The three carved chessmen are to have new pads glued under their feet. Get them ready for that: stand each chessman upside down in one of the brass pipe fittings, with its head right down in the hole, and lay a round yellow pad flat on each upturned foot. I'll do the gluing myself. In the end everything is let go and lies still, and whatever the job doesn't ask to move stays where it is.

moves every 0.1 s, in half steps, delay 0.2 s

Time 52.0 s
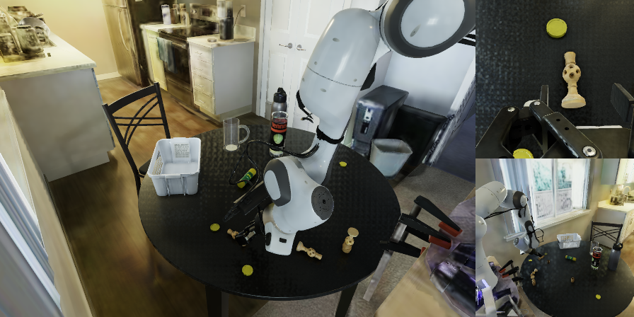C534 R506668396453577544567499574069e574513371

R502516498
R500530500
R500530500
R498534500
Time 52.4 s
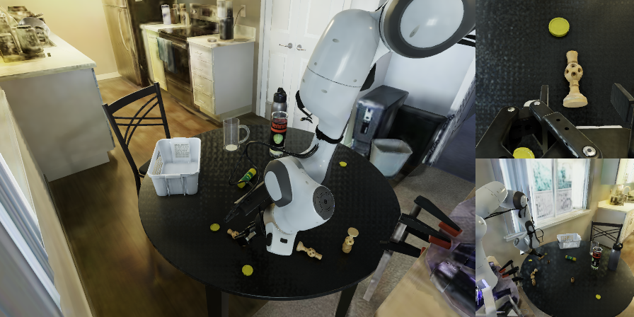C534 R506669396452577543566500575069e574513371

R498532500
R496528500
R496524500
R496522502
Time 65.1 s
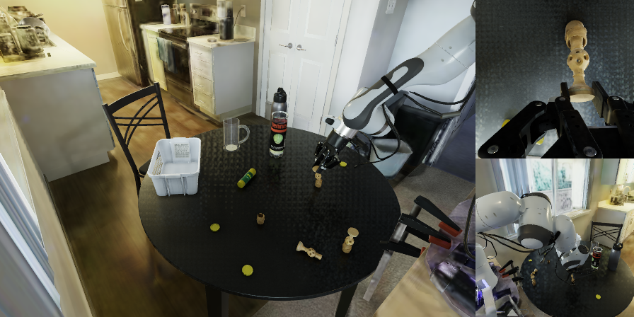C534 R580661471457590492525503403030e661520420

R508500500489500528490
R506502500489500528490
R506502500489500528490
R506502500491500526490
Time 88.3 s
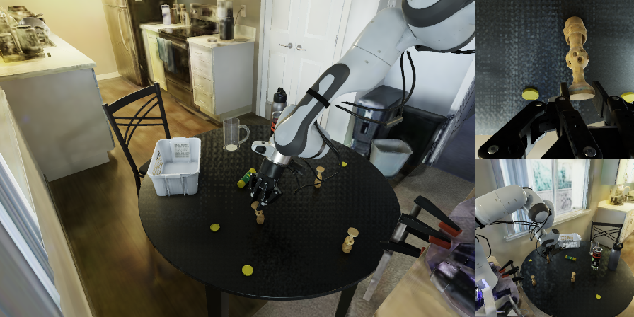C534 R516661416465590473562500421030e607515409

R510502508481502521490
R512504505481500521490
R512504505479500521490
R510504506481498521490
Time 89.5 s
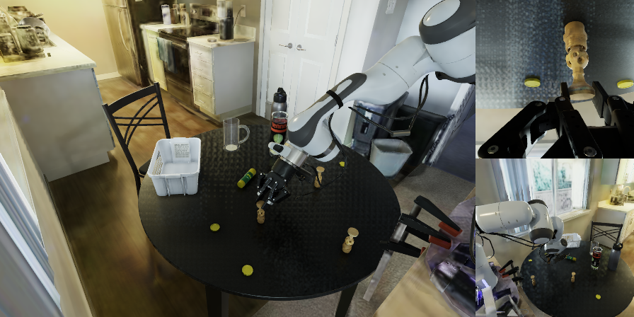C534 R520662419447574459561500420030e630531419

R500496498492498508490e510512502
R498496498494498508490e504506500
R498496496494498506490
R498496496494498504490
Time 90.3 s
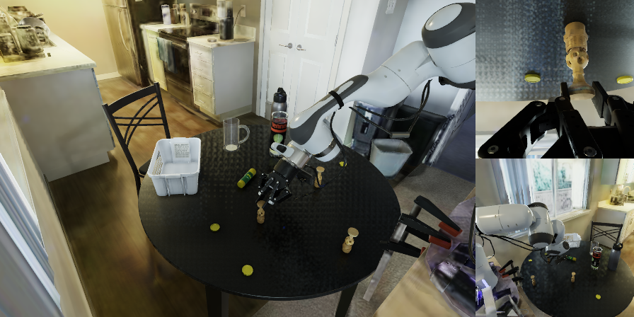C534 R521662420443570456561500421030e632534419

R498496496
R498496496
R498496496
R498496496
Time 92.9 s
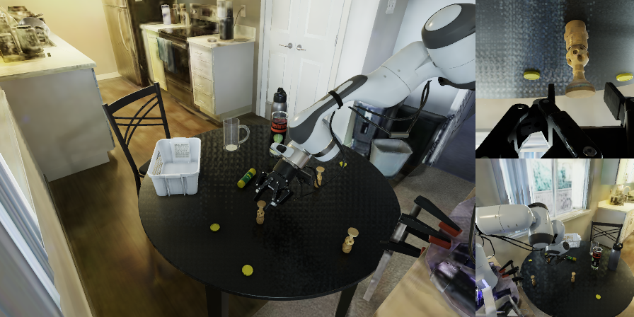C534 R520662419442568455561500421060e633534419

R564430545506498490500
R576434551507496488500
R566454533505496488500
R572468535507498484500
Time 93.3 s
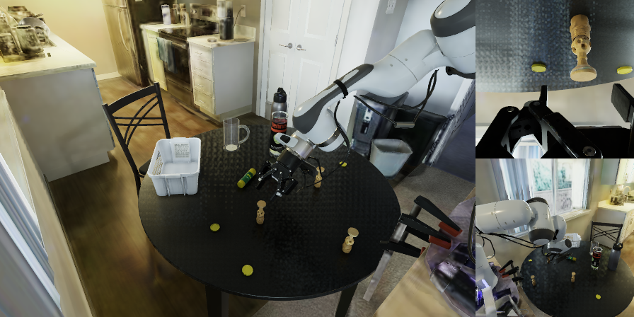C534 R523655424442569457560501420070e636528420

R576480539507498480500
R582484546509498478500
R568486539507498480500
R570484543509498480500
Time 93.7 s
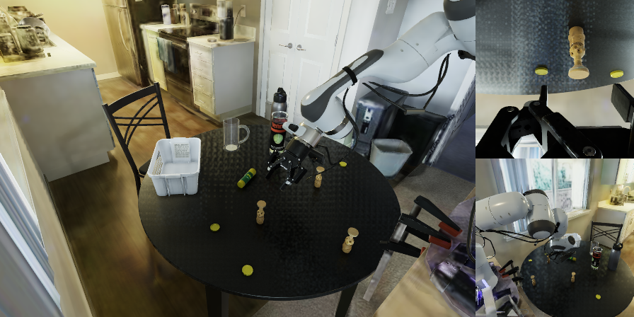C534 R532649432445573460561502421070e640518420

R574482547511498479500
R582482554513498477500
R570486543509498480500
R572486545511496477500
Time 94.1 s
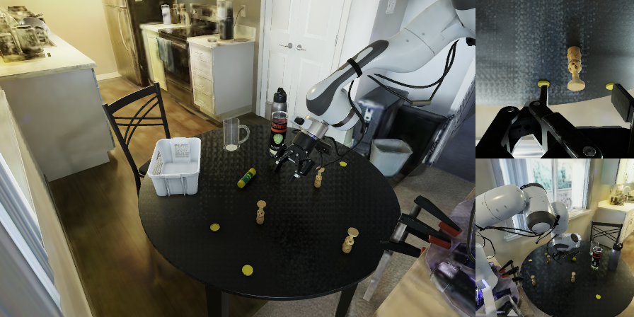C534 R541647439450579464560502420070e640512420

R574486549511496477500
R583488556513496475500
R568490543511496479500
R568492545511498477500
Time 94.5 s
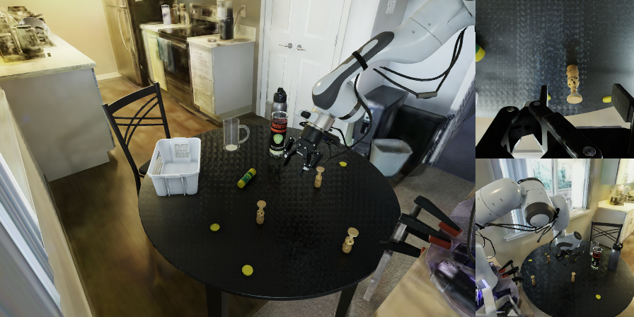C534 R550645447455583468560501420070e641506418

R570494549513498477500
R577496557513498475500
R562496545511496477500
R562496549511496477500
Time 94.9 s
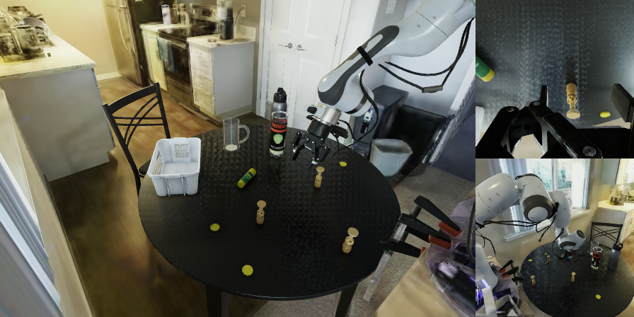C534 R558644454460587471560501420070e642502418

R564500555513496477500
R573502567515498475500
R556502556511498479500
R559504557511498479500
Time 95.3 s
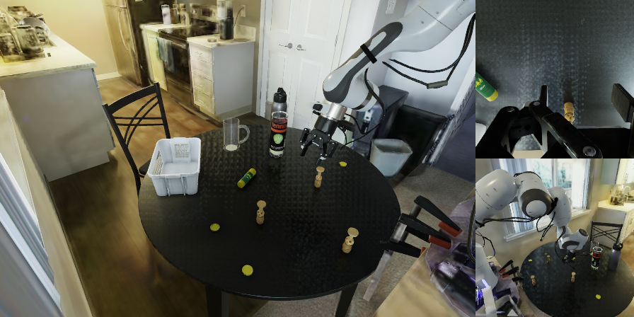C534 R569644462468592477561501421070e641499416

R561508559511498479500
R569512567513498477500
R554510556511498479500
R555512558511498479500
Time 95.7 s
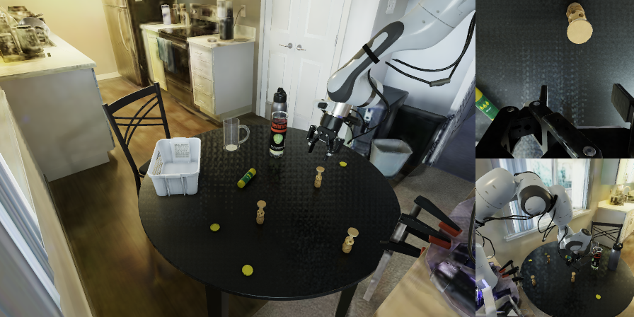C534 R578645470474595482561501421070e640498416

R557516560511498479500
R565520567513498477500
R550520556511498481500
R551526558511500481500
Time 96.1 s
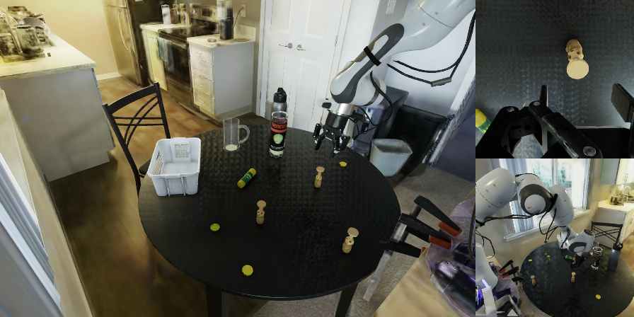C534 R587647477482597487561501421070e639499416

R553534562511500481500
R559542571513500479500
R545538560511500483500
R545542562511498483500
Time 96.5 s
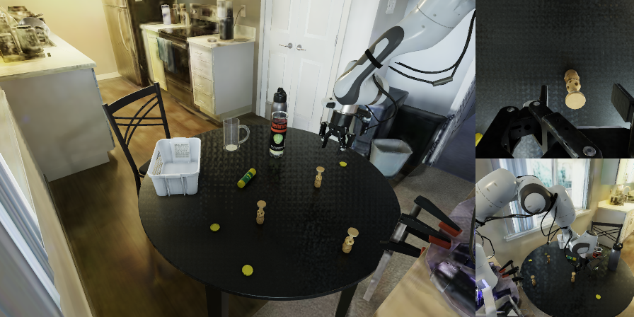C534 R596648484489599491561500421070e638500416

R549544566513498481500
R557548576515498479500
R543542564513500483500
R543546566513500485500
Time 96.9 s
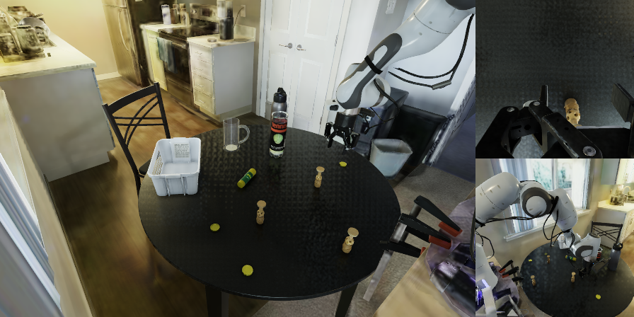C534 R604651490494600495562499421070e637503417

R545550568515498483500
R555554576517498481500
R541548564515498485500
R537556564515498485500
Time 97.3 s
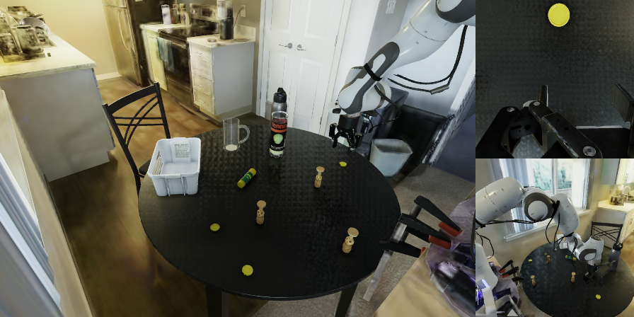C534 R613656498502600500562498421070e636509419

R537566566515498485500
R541572570517498485500
R529564561515498487500
R516568549514498489500
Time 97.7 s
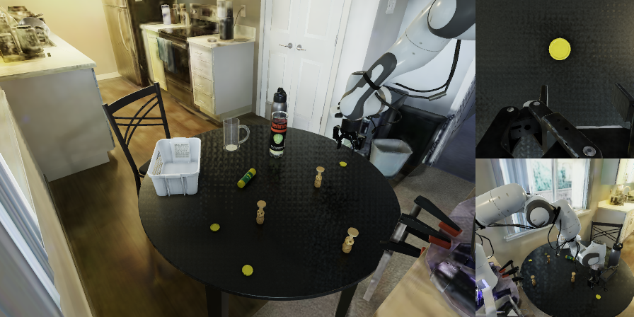C534 R621662505508600504562498421070e635517420

R506566540512498491500
R499564534510498494500
R499560530510498494500
R499554526508498496500
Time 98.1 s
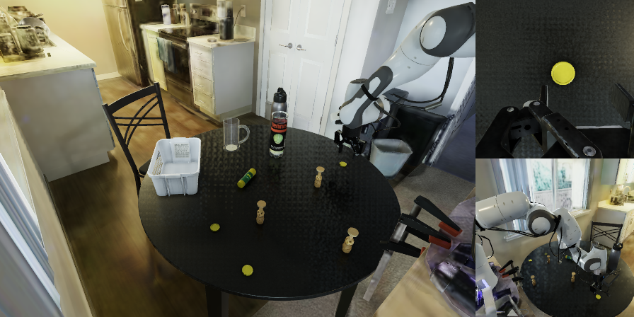C534 R625668508511599506561498421070e635525420

R499546524508498496500
R497540522508498496500
R497536520508498496500
R497528518506498496500
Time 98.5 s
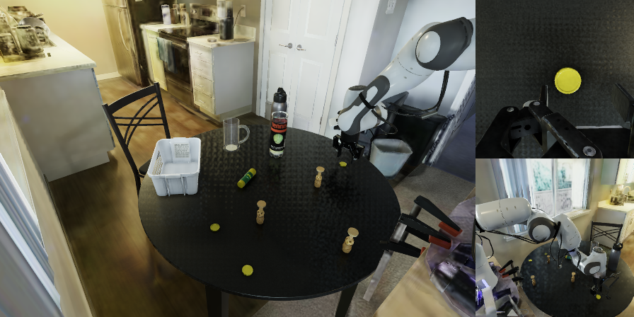C534 R625675510511599507562499421070e635533420

R497528516506498496500
R497530516506498494500
R499528514506498494500
R499524512504498494500
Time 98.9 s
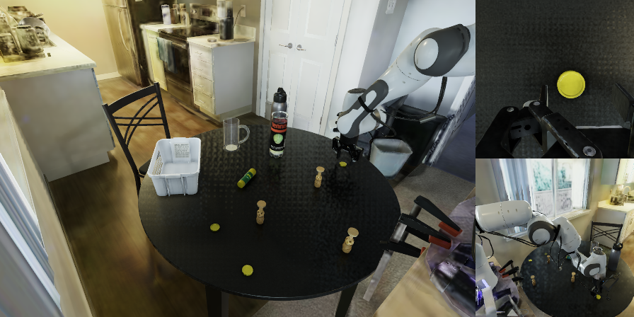C534 R625678510511599508562500421070e635536419

R499518512504498494500
R499514512504498494500
R498512510504498494500
R498512510504498494500
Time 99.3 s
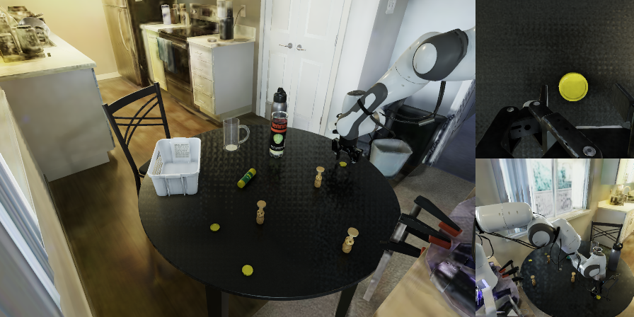C534 R625680511511599509562500421070e635539419

R498512508
R500508506
R500504504
hold
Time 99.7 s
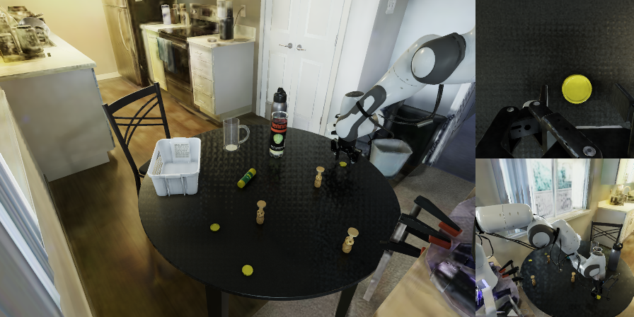C534 R624680511513599510562500422070e634540418

hold
hold
hold
hold
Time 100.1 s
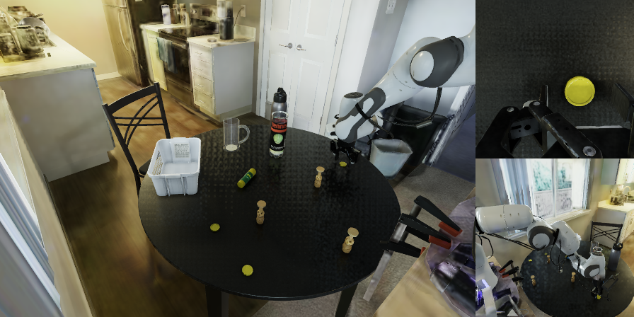C534 R624681512514598511562500422070e634542418

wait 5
R502498496498500502460
R502498496498500502460
R500498496498500502460
R500498498498500502460
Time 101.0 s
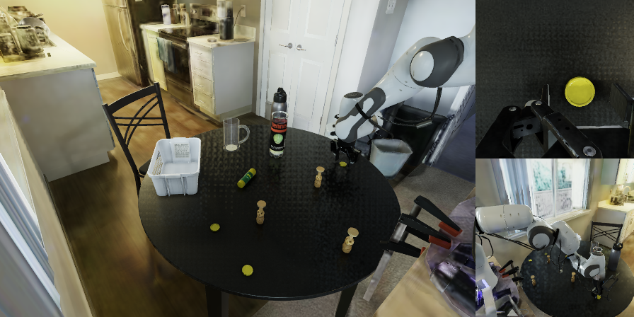C534 R624681512514598511562500422062e634542418

R500498498500500502460
R498498498500500502462
R498498498500500502470
R496498498500500502470
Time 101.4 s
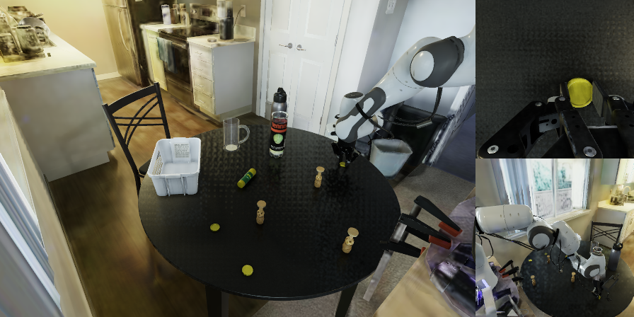C534 R625681512514598511562500422031e634542418

R494468494500500502470
R490440492
R465418470
R444404444
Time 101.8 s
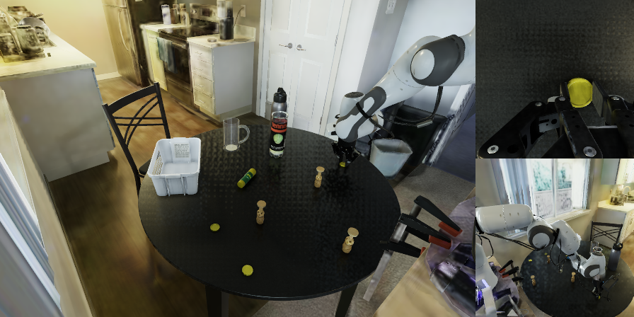C534 R625680512514599510562499422030e634540418

R431414425
R428426415
R438436415
R467454437
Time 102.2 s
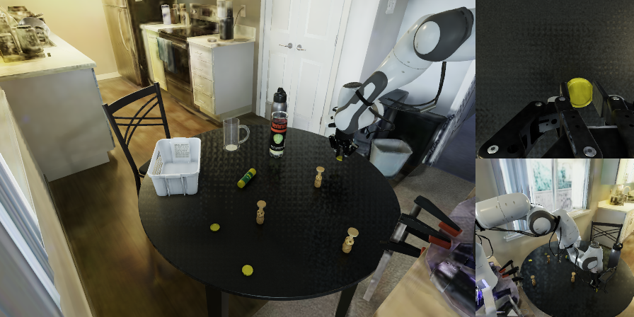C534 R618671508512599510562501422030e631527419

R476456445504502494490
R476456451504502494490
R466452447506502496490
R472460463506502496490
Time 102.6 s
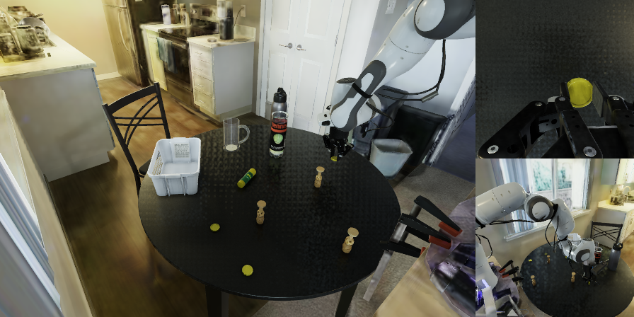C534 R607663496512599508563499422030e625514417

R468456461506502496490
R466454459508502496490
R458450454508502496490
R471460467508502496490
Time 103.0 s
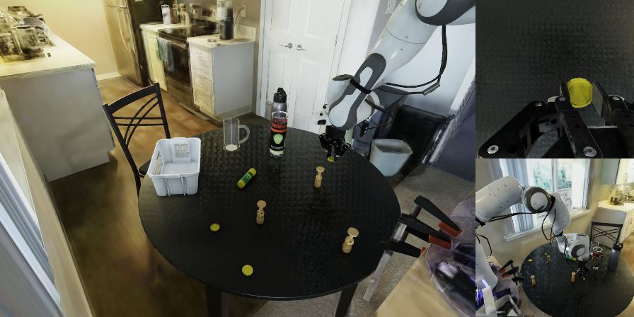C534 R600658488512599508563498422030e620506414

R466460463506502496490
R462462462508502498490
R460464460508502498490
R469468471508502498490
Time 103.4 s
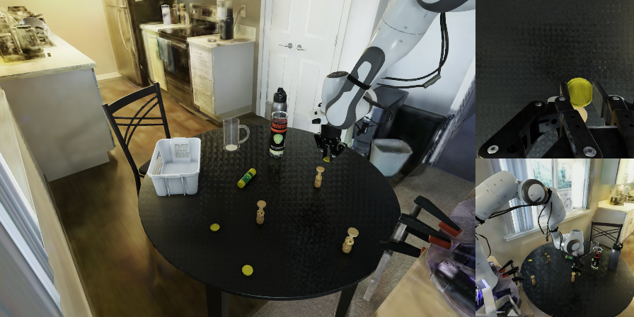C534 R592653480512599508563498422030e615500410

R477490481508504498490
R486508493508504498490
R492522500508504498490
R494526508508502498490
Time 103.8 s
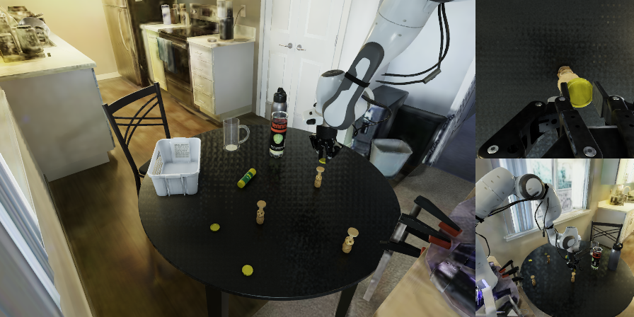C534 R586651472513599507563498422030e611496406

R497530516508502500490
R499532522510502500490
R501532526510502500490
R501532528510502500490
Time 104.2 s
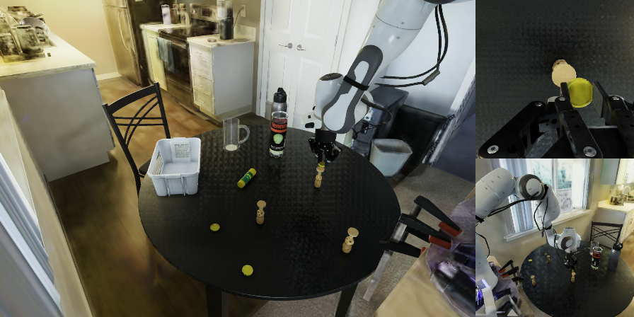C534 R585653469513599507563497422030e610496405

R497526530508502500490
R495526532508502500490
R495528534510502500490
R493526534510502500490
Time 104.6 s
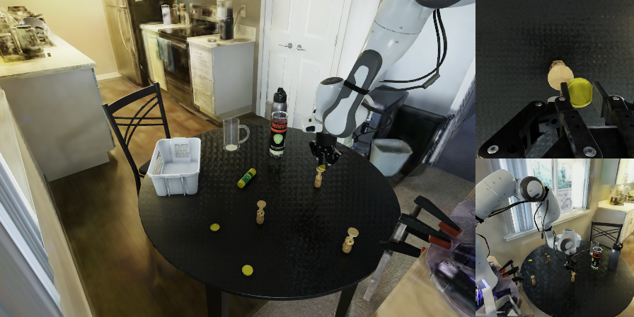C534 R586655468513599507563497422030e609498406

R495524534510502500490
R496518536510502498490
R494516536510502498490
R494514536510502498490e492526504
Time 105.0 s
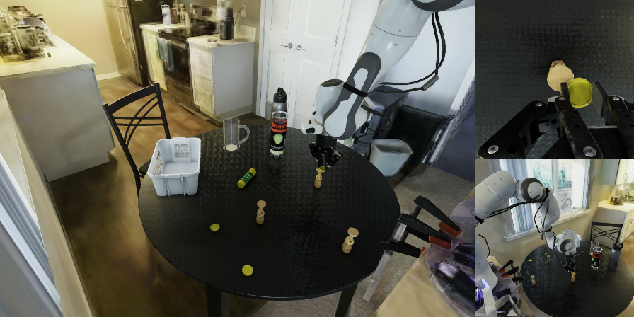C534 R586657468513599507563497422030e609499406

R493512534508502500490e492524504
R495512528506500500490
R499510520
R498508510
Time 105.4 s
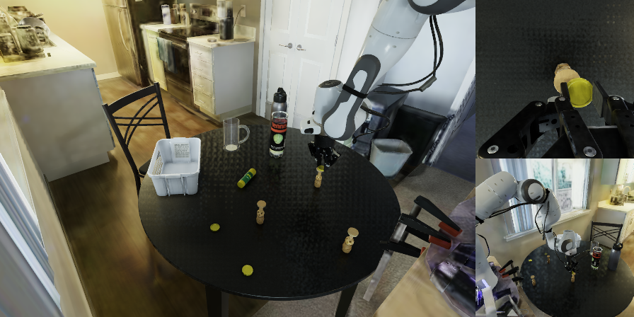C534 R585658471513599509562499422030e609501407

R498504504
hold
R500496498
R502496498
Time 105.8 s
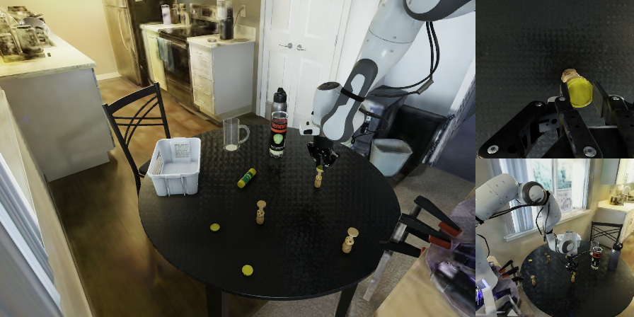C534 R585659473514598511563500422030e608503407

R502496496
R502496496
R502496496
R502496496
R502496496
R502496496
R502492498
R502488500
R502490502
R502494504
R504498504
R504500504
R502500504
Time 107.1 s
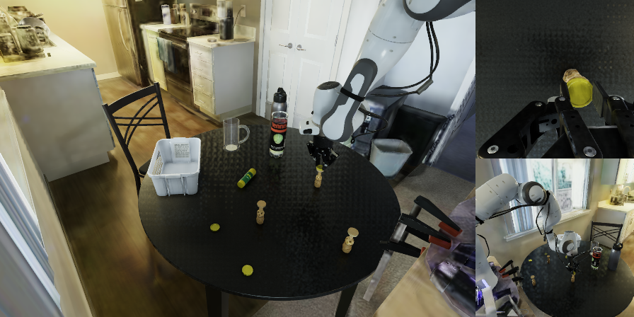C534 R585659473513598511562500422030e608503407

R502500504
hold
hold
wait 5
R496502498
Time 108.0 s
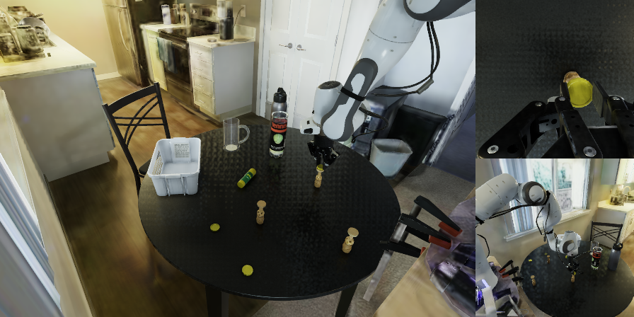C534 R586659474513598511562500421030e608503407

R496502496
R498502496
hold
hold
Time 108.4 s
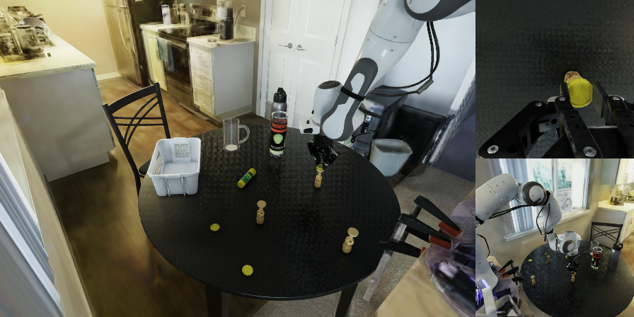C534 R585659474513599511562500422030e608503407

hold
hold
hold
R500500500502500500539
R500500500502500500539
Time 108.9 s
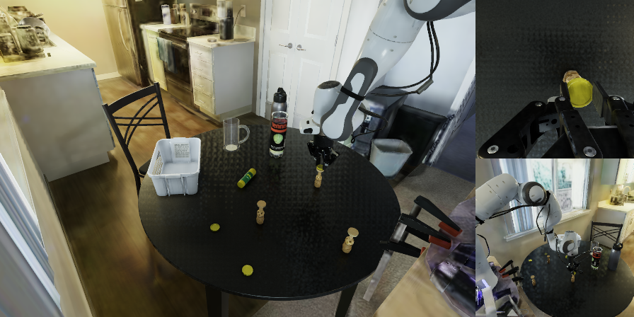C534 R586659474513599510562500422030e609503407

R500500500502500500539
R500498500502500500530
R496470496500502500521
R494442492500502500513
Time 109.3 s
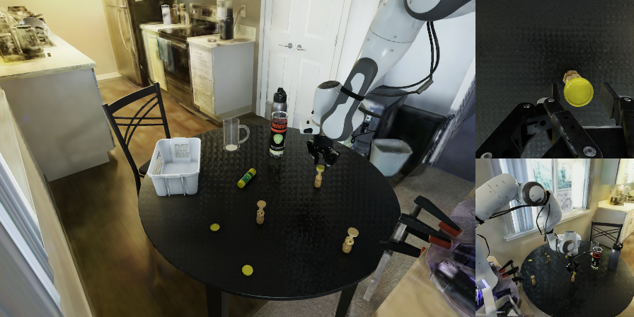C534 R586659474513599510562500422052e609503407

R477440467500508500500
R463444440498514500500
R452458412496520500500
R465470421496516500500
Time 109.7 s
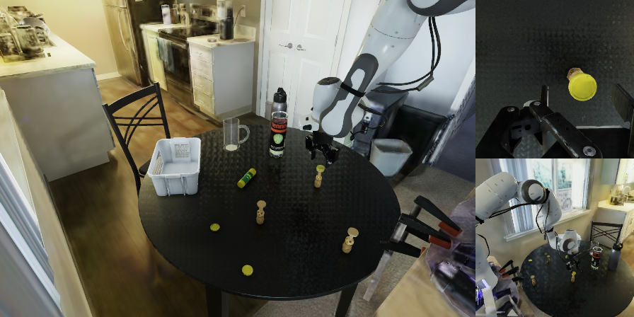C534 R583655474512599511562501421069e608501406

R464482419498518500500
R466488419498520500500
R462492416498524500500
R471490433500518500500
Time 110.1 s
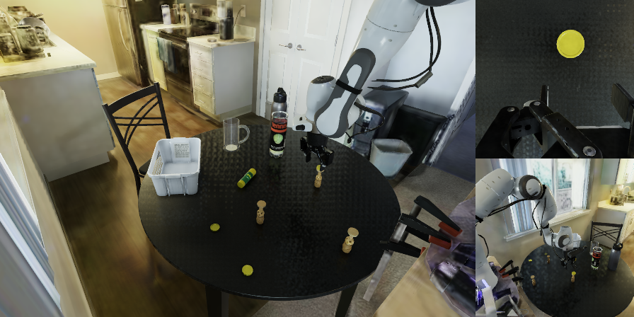C534 R576653465512599509557500418069e605497402

R465490431500518502500
R463490430500520502500
R457492422500524504500
R465490437502518502500
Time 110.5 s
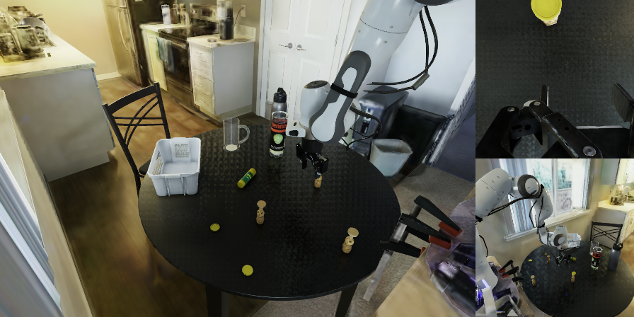C534 R569654454512599506549499413069e599496398

R463492434502518502500
R461492432502520504500
R455494426502524504500
R465492439502518504500
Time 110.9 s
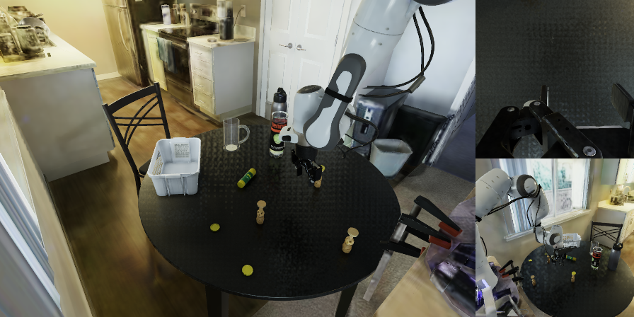C534 R562656444512599503542498409069e595496394

R463492438502518504500
R461494436504520504500
R455496428504522506500
R465494441504518504500
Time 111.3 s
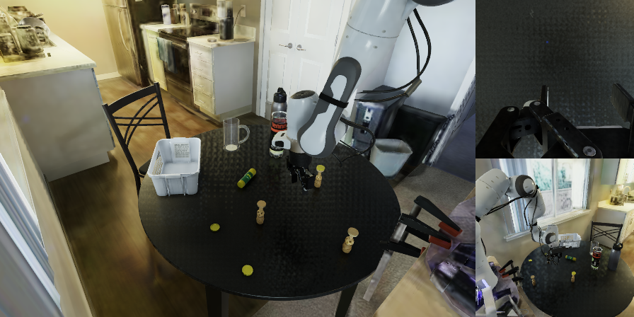C534 R556657436511599502536498407069e592496391

R463496438502518504500
R461498436502520504500
R455500428502524506500
R465498443504520504500
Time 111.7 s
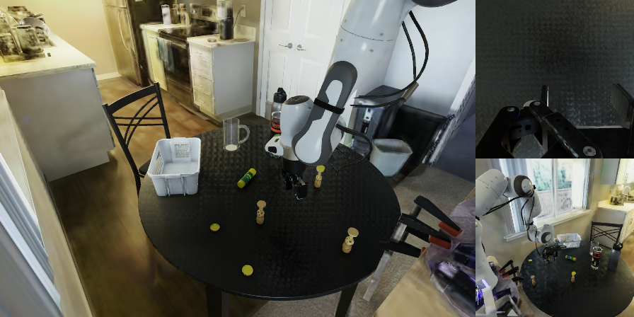C534 R549658425510600501527498404069e587496385

R463502440504520504500
R459504438504520504500e479500467
R453508432504522504500
R464508448504518504500
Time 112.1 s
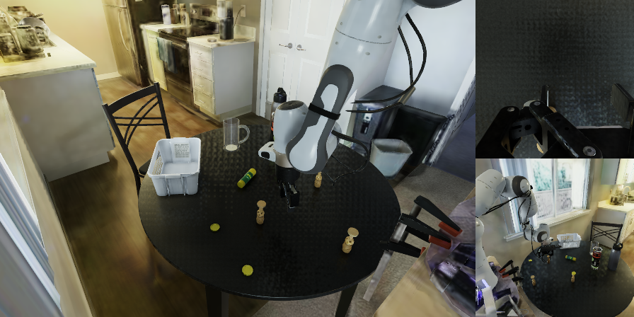C534 R542658415508600499519498402069e584496381

R462510446504518504500
R458512444504520506500
R449514436504522506500
R458514450504518506500
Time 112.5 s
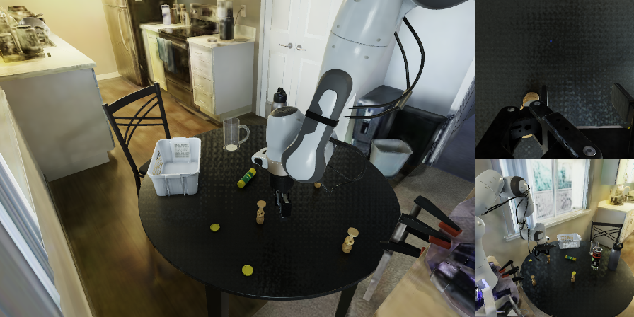C534 R536659405507600499511498401069e581496376

R454516446504518504500
R450516444504520506500
R443518438504522506500
R454516452504518504500
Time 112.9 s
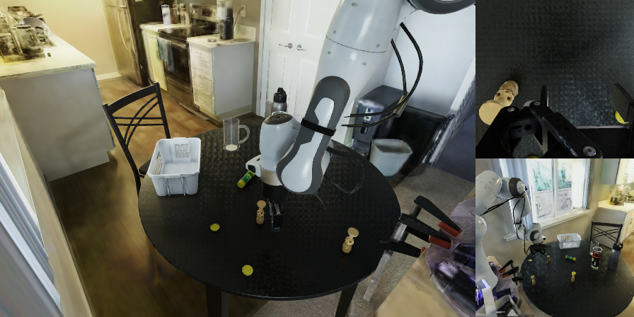C534 R530659397506600498504498400069e579497371

R452518450506518504500
R450520446506520504500
R445524440506522506500
R456522456506518504500
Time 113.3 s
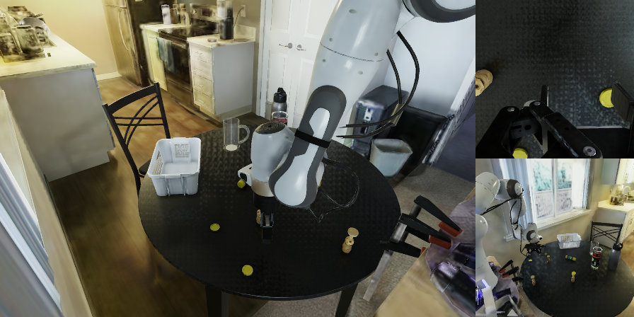C534 R522661386504600497495498400069e575499365

R456532458506518504500
R454540460506518504500
R452548460506520504500
R461542472506516504500
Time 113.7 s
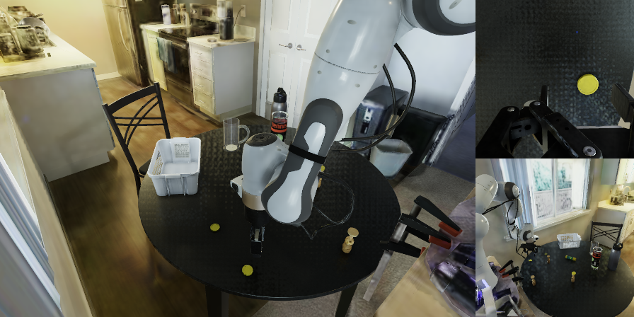C534 R516663377502600497488497401069e572502359

R471550485506512504500
R482554501508508502500
R486556511508506502500
R489552513508506502500
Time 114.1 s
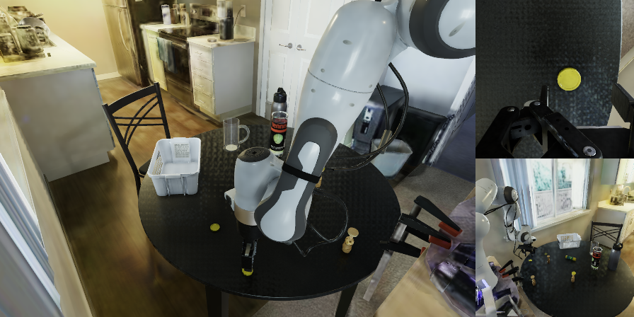C534 R511669369501600497481497402069e570509355

R489546513508504504500
R489538513506504504500
R489532513506504504500
R489528513506504504500
